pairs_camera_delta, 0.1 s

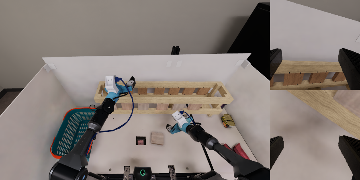R 283 226 818, -12 4 99, 84 -54 12, 94. L -65 -64 697, 29 -64 71, 92 -1 -38, 94. Camera 1009, -2 -67 -74

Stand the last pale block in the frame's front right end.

R: position x=-31 y=+17 z=-7 rotation rx=-8.5 ry=-0.2 rz=-10.0 grip=+1 | L: position x=+0 y=+0 z=+0 grip=+1
